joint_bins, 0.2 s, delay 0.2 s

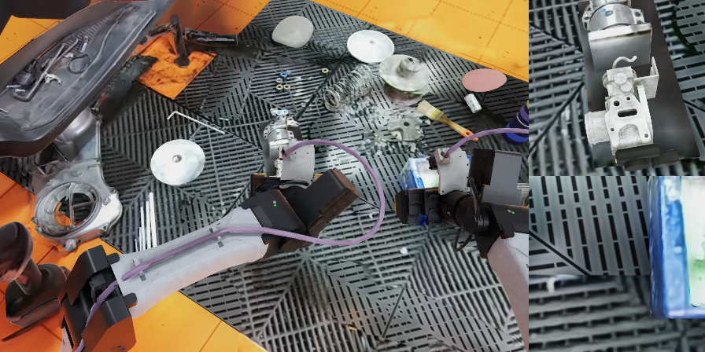R joints -5 80 64 -37 -9 -12, 368 -315 176, 59 11 -80, 18 -98 0, 93. L joints -56 120 107 -41 -45 -43, 385 -50 195, 82 6 -58, 6 -100 -2, 94. Camera -2 -22 854, 51 3 -86, 6 -100 0

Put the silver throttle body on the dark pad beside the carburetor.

128 128 128 128 128 128 255 128 128 128 128 128 128 255
